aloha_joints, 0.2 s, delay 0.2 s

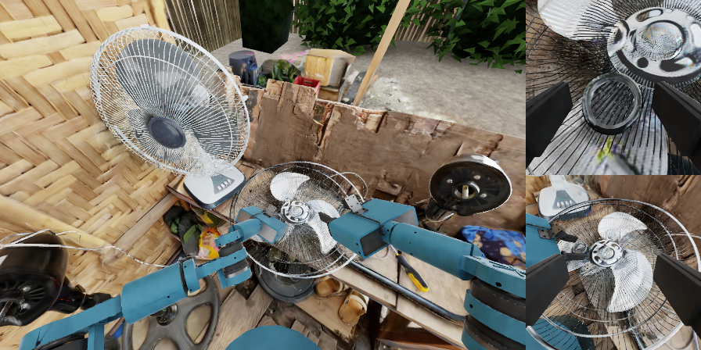R joints 140 -69 5 103 12 -59 -121, 529 -128 287, 63 40 -67, 54 -84 0, 72. L joints -105 -100 147 -62 20 44 -43, 587 44 107, 60 -30 -74, -45 -89 -1, 67. Camera 270 4 727, 64 14 -76, 13 -99 -7
[-1.837, -1.751, 2.568, -1.078, 0.356, 0.771, -0.747, 0.94, 2.440, -1.197, 0.094, 1.794, 0.201, -1.022, -2.107, 1.00]

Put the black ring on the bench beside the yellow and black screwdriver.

[-1.865, -1.691, 2.603, -1.362, 0.243, 1.014, -0.678, 0.94, 2.440, -1.197, 0.094, 1.794, 0.201, -1.022, -2.107, 1.00]
